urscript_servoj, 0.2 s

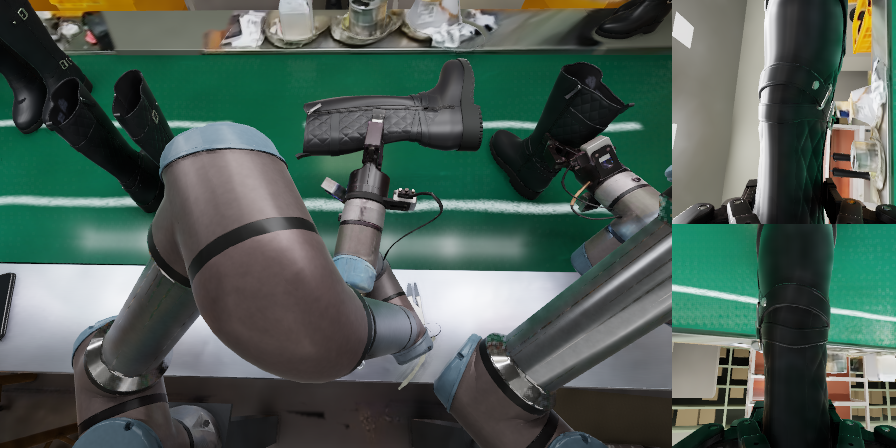R joints 41 -50 120 -225 -29 -24, 647 -489 184, 95 25 -20, -26 97 -3, 49. L joints 26 -47 112 -264 -38 -76, 565 -58 302, 97 -16 20, 19 -7 -98, 55. Camera 79 3 780, 48 3 -88, 3 -100 -2
servoj([0.7205, -0.8668, 2.1022, -3.9211, -0.5073, -0.4246]) # right
rq_move(112) # right
servoj([0.4578, -0.8225, 1.9521, -4.6028, -0.6555, -1.3303]) # left
rq_move(94) # left

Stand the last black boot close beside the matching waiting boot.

servoj([0.7163, -0.9066, 2.1171, -3.8884, -0.5004, -0.4049]) # right
rq_move(229) # right
rq_move(211) # left
